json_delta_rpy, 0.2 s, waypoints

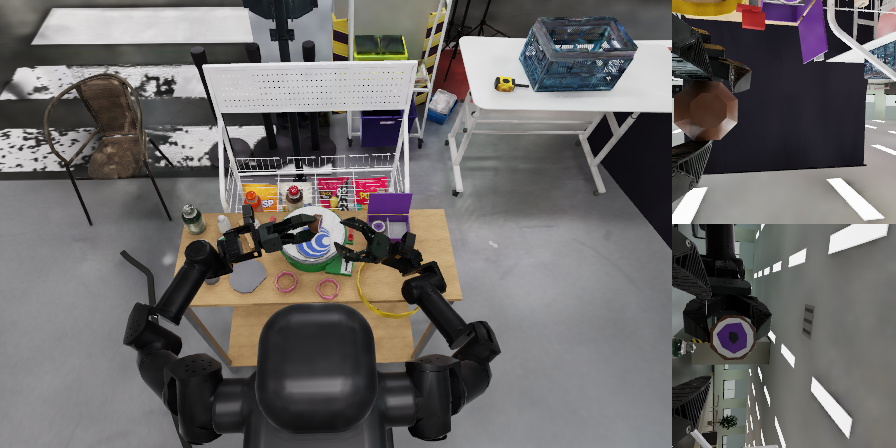R 499 -48 326, 22 91 36, 97 -25 3, 72. L 511 7 350, 27 -96 7, -2 6 100, 52. Camera -147 -31 1361, 54 -1 -84, -2 -100 1

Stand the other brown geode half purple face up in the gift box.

{"right": {"position": {"x": 5.7, "y": 19.9, "z": 9.6}, "rotation": {"roll": -0.2, "pitch": -0.6, "yaw": -0.3}}, "left": {"position": {"x": 0.0, "y": 0.0, "z": -0.2}, "rotation": {"roll": 0.1, "pitch": 0.0, "yaw": 0.0}, "grip": 0.44}}
